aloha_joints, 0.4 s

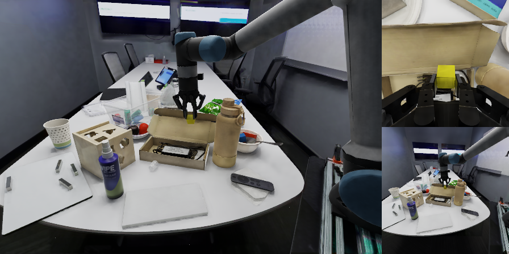R joints -194 -69 97 -114 -93 56, 590 -20 162, -9 -3 -100, -94 -34 10, 27. Camera 187 565 446, 51 -75 -43, -82 -57 3
[-3.384, -1.202, 1.699, -1.986, -1.620, 0.983, 0.32]

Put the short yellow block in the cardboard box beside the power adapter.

[-3.225, -0.973, 1.531, -2.127, -1.572, 1.088, 0.00]
